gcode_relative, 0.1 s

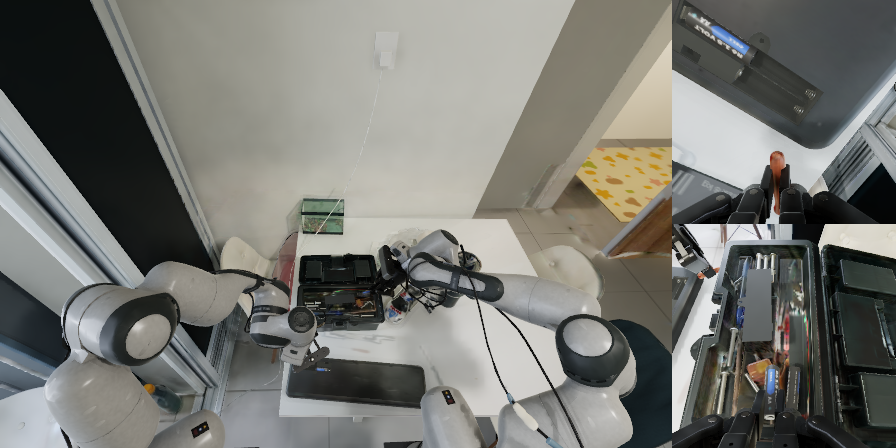R 514 -203 156, -1 58 -81, 100 0 -1, 13. L 362 66 48, 20 9 -97, -47 88 -2, 10. Camera -88 -31 1146, 69 -3 -73, -3 -100 2

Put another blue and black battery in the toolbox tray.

T1 G91 G1 X0.0 Y0.0 Z0.0 A0.0 B0.0 C0.0 S0.2
T2 G91 G1 X0.8 Y-0.1 Z-4.2 A0.0 B0.0 C0.0 S0.4
